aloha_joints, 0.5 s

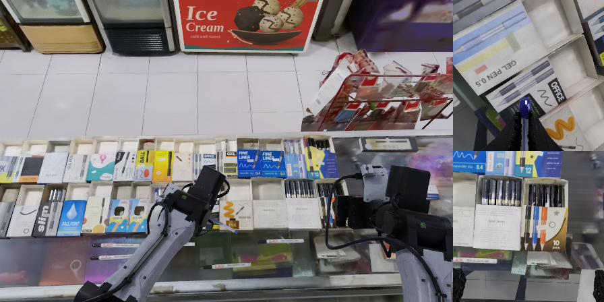R joints -13 67 69 -64 -7 -12, 272 -271 225, 47 2 -88, 0 -100 -2, 94. L joints -27 90 63 -48 -11 -87, 310 107 106, 32 5 -95, 83 -50 26, 8. Camera 40 48 934, 48 -3 -88, -4 -100 1
[-0.478, 1.574, 1.106, -0.829, -0.193, -1.515, 0.08, -0.231, 1.172, 1.197, -1.110, -0.126, -0.206, 1.00]

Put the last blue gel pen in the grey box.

[-0.350, 1.630, 1.199, -0.774, -0.289, -0.952, 0.00, -0.231, 1.172, 1.197, -1.110, -0.126, -0.206, 1.00]
